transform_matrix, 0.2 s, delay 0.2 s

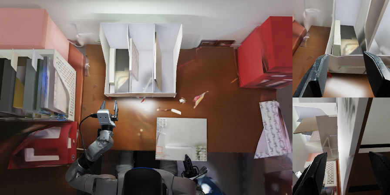R 92 -195 2, 97 23 -9, -9 -1 -100, 57. L 327 161 153, 97 -2 -25, 0 -99 11, 45. Camera 159 -3 1176, 19 0 -98, 1 -100 0
right matrix: 0.227 -0.088 0.970 0.092 -0.974 -0.009 0.227 -0.195 -0.011 -0.996 -0.088 0.002; gripper: 0.057
left matrix: 0.251 0.004 0.968 0.327 0.110 -0.994 -0.024 0.161 0.962 0.112 -0.250 0.153; gripper: 0.045

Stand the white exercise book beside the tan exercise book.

right matrix: 0.225 -0.070 0.972 0.097 -0.974 -0.003 0.226 -0.195 -0.013 -0.998 -0.068 0.004; gripper: 0.058
left matrix: 0.251 0.004 0.968 0.327 0.110 -0.994 -0.024 0.161 0.962 0.113 -0.250 0.153; gripper: 0.046
